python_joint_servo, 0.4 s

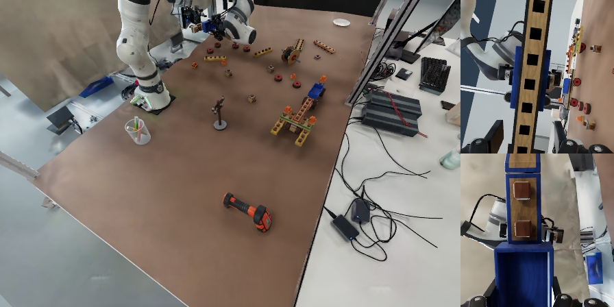R joints 35 24 18 -121 65 89 -53, 60 -11 244, -95 29 -13, 12 -5 -99, 53. L joints -109 27 -21 -128 77 70 -75, -24 53 228, 95 -30 5, 1 -16 -99, 55. Camera 821 -1087 765, -29 48 -83, 87 49 -2
right.servo_j([0.607, 0.414, 0.321, -2.114, 1.137, 1.561, -0.928])
right.gripper.move(0.053)
left.servo_j([-1.901, 0.479, -0.372, -2.237, 1.352, 1.221, -1.318])
left.gripper.move(0.055)

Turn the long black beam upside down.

right.servo_j([0.607, 0.482, 0.321, -2.068, 1.145, 1.525, -0.848])
right.gripper.move(0.013)
left.servo_j([-1.894, 0.479, -0.366, -2.232, 1.360, 1.217, -1.284])
left.gripper.move(0.054)
